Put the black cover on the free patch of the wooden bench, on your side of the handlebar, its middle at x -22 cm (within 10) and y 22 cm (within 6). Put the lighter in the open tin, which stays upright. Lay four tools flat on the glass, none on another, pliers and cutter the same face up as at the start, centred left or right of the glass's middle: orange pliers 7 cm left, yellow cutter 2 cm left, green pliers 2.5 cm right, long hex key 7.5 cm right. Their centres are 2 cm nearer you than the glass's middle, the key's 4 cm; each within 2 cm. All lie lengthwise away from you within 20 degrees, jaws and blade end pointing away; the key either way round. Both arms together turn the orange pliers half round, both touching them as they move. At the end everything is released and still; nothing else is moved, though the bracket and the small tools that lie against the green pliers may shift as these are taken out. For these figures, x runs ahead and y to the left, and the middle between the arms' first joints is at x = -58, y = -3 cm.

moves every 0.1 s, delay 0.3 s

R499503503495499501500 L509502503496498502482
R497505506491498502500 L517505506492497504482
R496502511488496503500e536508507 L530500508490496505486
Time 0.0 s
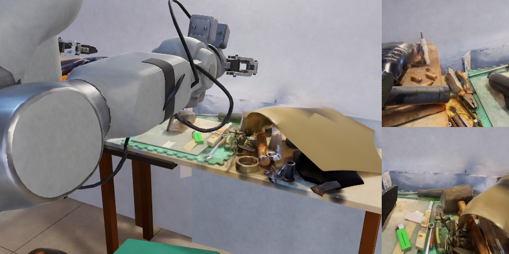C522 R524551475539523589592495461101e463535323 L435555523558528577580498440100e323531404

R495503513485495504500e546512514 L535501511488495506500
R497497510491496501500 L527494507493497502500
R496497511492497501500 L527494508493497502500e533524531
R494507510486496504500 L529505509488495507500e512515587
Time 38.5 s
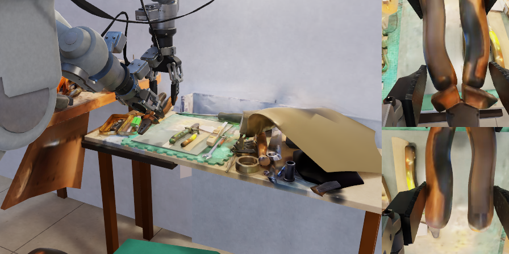C522 R482588512496600500410496543056e521466452 L479594504533571562588500452051e379514505

hold
L501500500500500500519
L501500500500500500519
L500500500500500500517
L500500499499500500506
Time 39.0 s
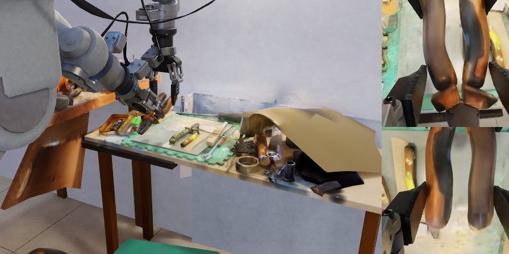C522 R482588512495600499410496543056e522466452 L479594504533571562588500452051e379514505

hold
hold
hold
hold
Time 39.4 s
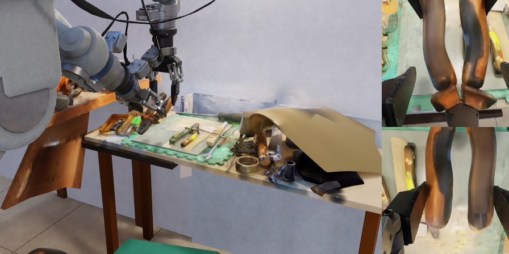C522 R482588512495600500410496543056e522466452 L479594504533571562588500453069e379514505

L500503501
L501506502
L501508504
L500507503
L500504500
L500503499
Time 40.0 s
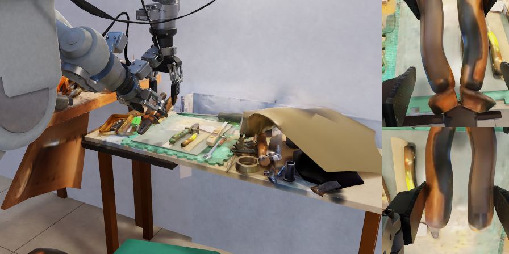C522 R482588512495600500410496543056e522466452 L480595504534571562588500452069e379514505

L500502499
L499502499
L500502499
hold
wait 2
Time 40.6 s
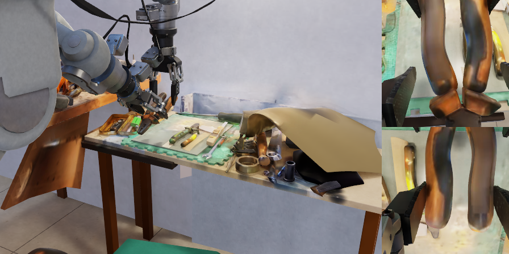C522 R482588512495600500410496543056e522466452 L480596505533571562588500452069e379514505

hold
R499499499500502501490 L498500500501502501471
R498499499500504502490 L497500501502504502471
R500499498501507503490 L495500503502507503478
R501500497502509504490e518511486 L496499504502509504491
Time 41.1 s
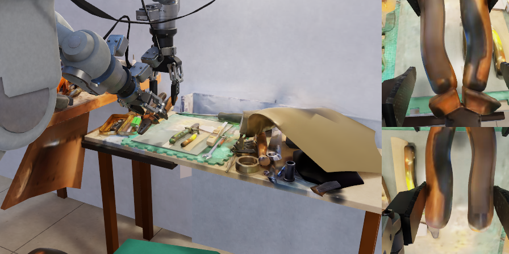C522 R482588512495600500410496543056e522466451 L480596505533571562588500452065e379514505

R502500495502511505490e523514481 L495498504503511505491
R502501493502513506490 L494499505504513506491
R503501492503516507490 L493499506504516507490
R503501492503518507490 L493498508505517508490
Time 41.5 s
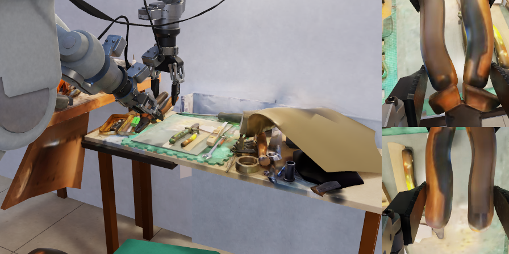C522 R483587512491600502415491552056e526468448 L479597505537571560582505443049e376511507

R503502491503518507490 L494498509505517508490
R502502491503518507490 L494498509505517508490e483479507
R501502491503518508490 L495498509505517508490e483479506
R500502491503517508490 L495498510505517507490
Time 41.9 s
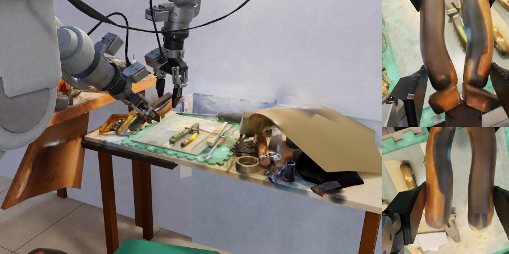C522 R484588511483598510431481570056e535471440 L478597505544572554565516426049e372503510

R500502491503517507490e518515472 L496497511505517507490
R498502491503517507490e517517471 L495497512505517508490
R497503491503518508490 L496497511505517508490
R497503491503518508490 L497497512505517508490
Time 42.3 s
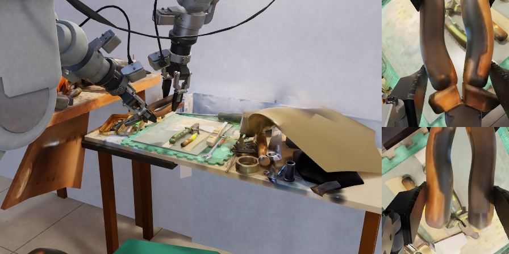C522 R485588510477595521454471584056e543474430 L477597506549574545542526413049e367494513

R497502491503518508490 L498496512506517508490
R496502491503518508490 L499496513506517507490e499478503
R495502491503518508490 L500496512506517507490e501479503
R494503491503517508490 L500496512505517508490
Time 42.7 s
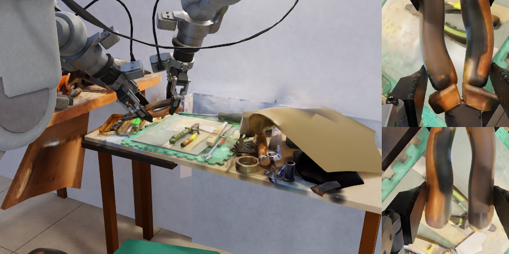C522 R485588508474591532481462591056e548480419 L476596507552578536515533407049e366484515

R494502492503517508490 L501496513505517508490
R494502492504517508490 L502496513506518507490
R492503491503517508490 L502496512506518507490
R491503491503517508490 L502496511505517507490
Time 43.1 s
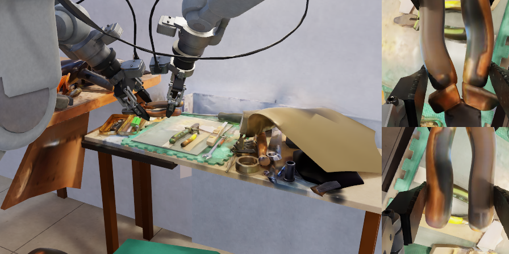C522 R485589507475587544509457590056e552485409 L475596509551581527486539409049e368475517

R491502492503517508490 L503495511506517507490
R491502492503517508490 L505495510506517507490
R490503492503517508490 L505495510505518507490
R490503493503517508490 L506495509505518507490
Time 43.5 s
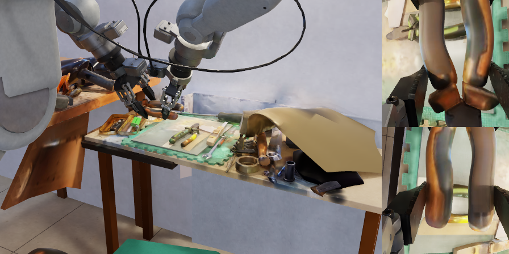C522 R485590505480581554536455581056e553492400 L475595511549585518459541418049e374465517

R489503493503517508490 L507495509505518507490e519486497
R489503493503517508490 L508494508505518506490e519488497
R488503493503517508490 L509494506505517505490
R488503493503517508490 L510494505505517506490
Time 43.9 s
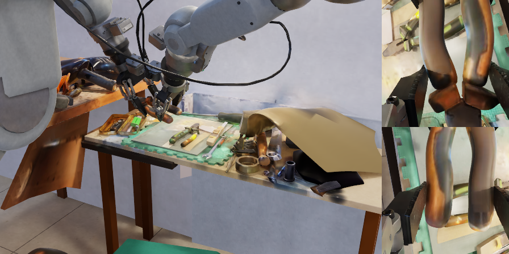C522 R484591504487577563561456566056e551500392 L475595513543590511435539435048e383458517

R487504494503517508490e491518498 L510494504504518506490
R486503496503517508490e491517503 L511493504504518506490e518495496
R486503497503516508490 L511494503504518505490e515499497
R486504496503516508490 L512494500504518505490
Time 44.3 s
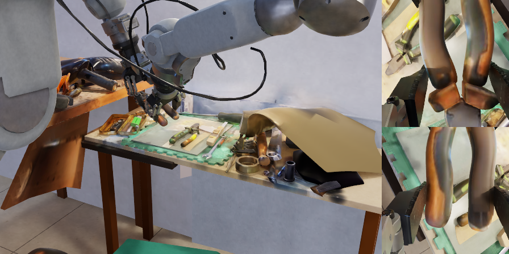C522 R483591503497572569580460545056e548510387 L477594514536593506417534456048e392454515

R486504497503517508490 L512495498504518506490
R485503498503517509490 L512494498504518506490e515503496
R486502499504517509490e481524505 L512495497503518505490e510508498
R487503499504518508490e480524506 L513496494502518504490
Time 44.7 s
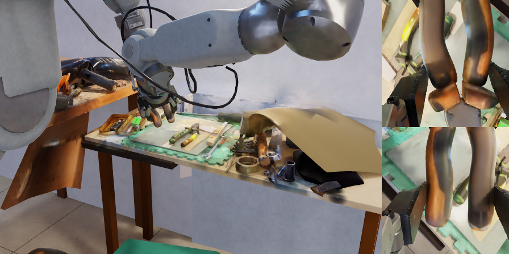C522 R482592503509568572592466520056e543518387 L478594515527596503406527481048e399452513

R487502500503518508490 L513496494503518505490
R487502501503517509490 L512496493503518506490e514510497
R488501503504517509490 L512496493503518506490e509515499
R489502501504517508490 L512498490502518505490
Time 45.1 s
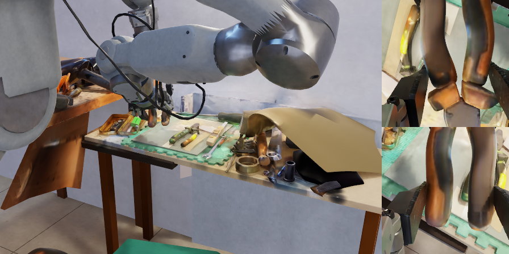C522 R480592503522566572597476492056e535528388 L480593515518598502402517507048e406454512

R491502501503516507490e467527498 L510498490501517505490
R493501502503515507490e467525496 L509498491501515504490e507513499
R494501501502510505490 L504499493501511503490e498517503
R496502498501505503490 L501500493500507502490
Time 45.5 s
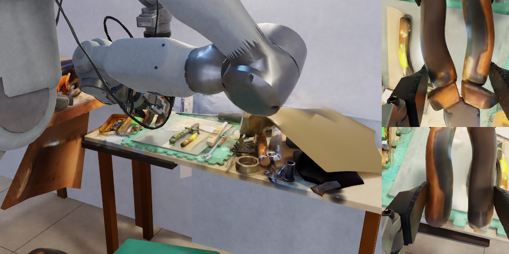C522 R479592503533565569593487467056e525537389 L482592515508600504406506533048e411458510

R498501499501503501490 L498500496500505502490
Re490507495 L499499497500504502490e496509503
Re492505496 L499499498e495509503
L500500497
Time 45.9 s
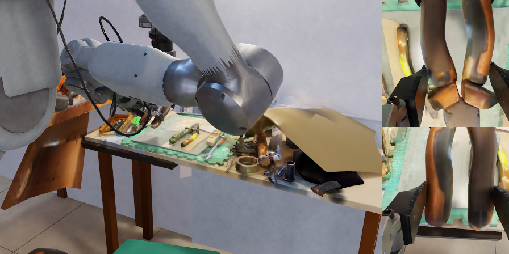C522 R478592503538565566589494455056e517543388 L482592515504600506411500545048e413461510

L499500498
L499499498
L499499498
L500499498
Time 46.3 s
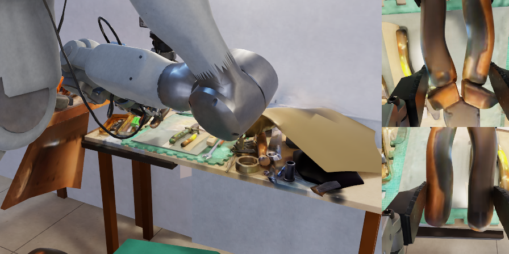C522 R477592503539564566588494453056e515545387 L482592515502600506412499547048e412463511

L500500498
L500500498
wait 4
L500500498500500500520
L500500499500500500520
L501500501500499499515
R498497500 L501500505501498499505
R498498500 L501500505
R499498500 L500500504
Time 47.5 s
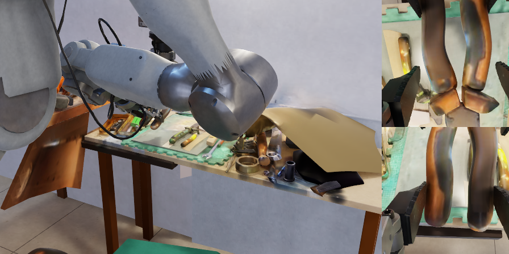C522 R478593503539565565588493454056e515545387 L482592513502600505413499549064e412463511

L500500503
L500485503
L500470503501499499500
L502474502e484496506
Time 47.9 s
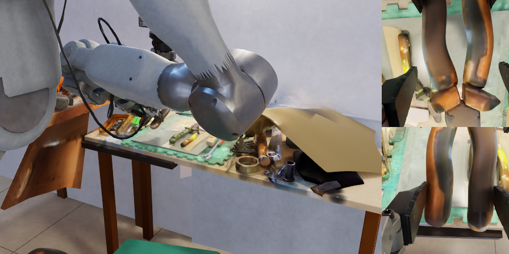C522 R477593503539565565588493454056e515545387 L482592513502600506412499548066e412463511

Re492505493 L499485513503498495466e475505510
Re490506492 L496491523504494492466
R498501500 L494490528505493492475
R498499502 L496491530506494491492
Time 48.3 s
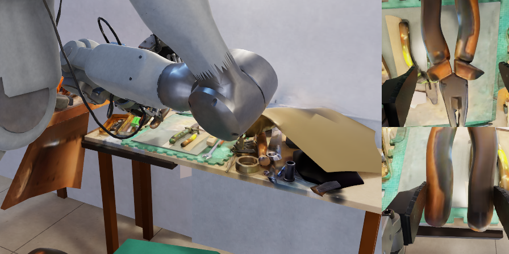C522 R478592503539564566588493454056e515545387 L482584516504600508411500547062e407460512

L494494532506493491500e468506508
Re490506492 L492496532506493492500e469508507
R499502505496500502490e485508497 L494497529505493491500
R498506508492501504490 L495497530506493490500
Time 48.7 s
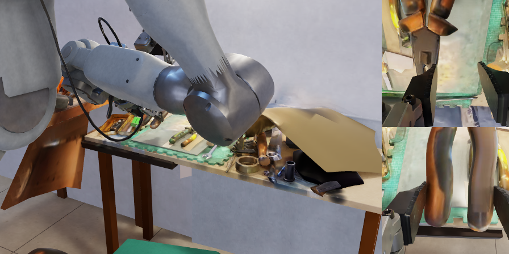C522 R478593503539565565588494453056e513546385 L480580529515597518408507538033e396460515

R500503513493501503490 L493497531506493491500
R501503517491501504490 L492498530506493492500
R500505519489501505490e484504526 L492498532506493491500
R502502522490501504490e487501529 L492499530505494492500
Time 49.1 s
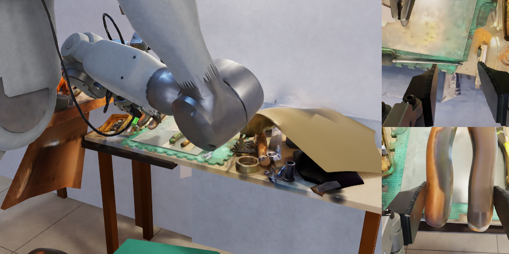C522 R476594505536571561589494454056e509548386 L478578543525592529406517529033e385462517

R501505523487501506490 L494501515496476488500
R500508527484501507490 L498502502487458482500
R501508531483501507490e493484557 L500502496483452479500e478541499
R501511530483501507490e498477559 L501502496483452479500e479545497
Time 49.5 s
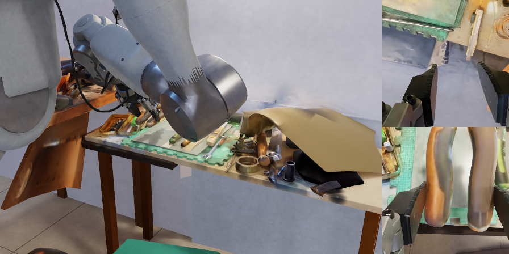C522 R474597512531582548589493455056e504548398 L475577556532586539405528517033e377464517

R507519522489501503490 L502502495482452479500
R505529512495501501490 L503501495483452479500
R504532500497500500490e507492508 L502500497483452479500
R501524498e513490508 L494498506483444479500e524440504
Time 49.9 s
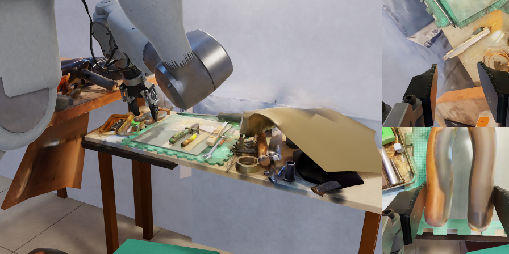C522 R473601523521594528590492456056e501543417 L475577556529586542430549448033e370476517

R505511500499500499514 L486499513481431478500e513464502
R506505499499500499510 L481501515477422476500e499496500
R504502499500500500509e513490506 L478503512474416475500e490517499
R502502499e517486508 L476506508470413474500e486531497
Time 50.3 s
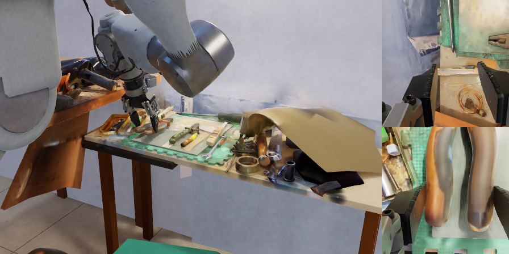C522 R472611525520595525590492456057e503540422 L481577551533587537472547416033e372472517

R504488496 L476520513475425479500e496534498
R498475492 L476534519481440487500e507535498
R503472486500499501484 L481540521488458494500e516532497
R512473482500498501484e536480495 L496533519496479497500
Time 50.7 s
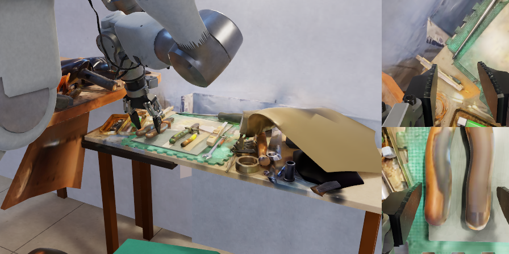C522 R473610525521595524589491456066e507536424 L484575555533586540541526412033e372473517

R518479482500498501488e541474496 L505520516499489497500
R524486485500497500500 L503519515499489498500
R527495482499497500500 L503520516500488498500
R532499479499497500500 L504521516500489498500
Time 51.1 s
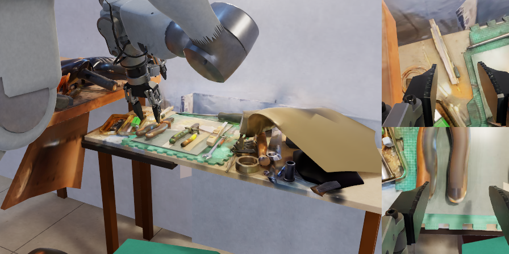C522 R476600519520595524590492457052e514533422 L479587563521588542581509442033e376484516

R531499479499497502500e539473481 L503521514499489498500
R531499478499497502500e540468481 L502519515499489498500
R535498480 L502518514499490498500
R532499478499497501500 L501515511500492498500
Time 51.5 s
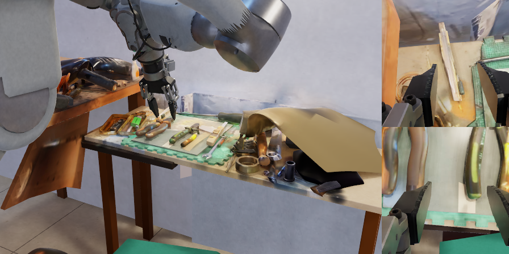C522 R486597513518595525592492462050e526527416 L481594569517588544589506455033e382490515

R531500477499497502500e528472477 L501511509500494499500
R533500477499498501500e528468478 L502510506500495499500
R533498478499497500500 L502505504
R532500477498497501500 L500503500
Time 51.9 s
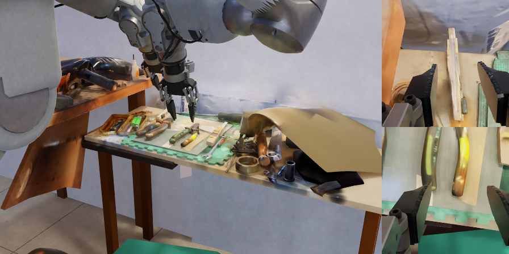C522 R499596506516595525594494466050e538518407 L481600575513588546594503466033e388495513

R533500478498498501500
R530499480e516473479
R524499483499499501500e515471484
R520500485
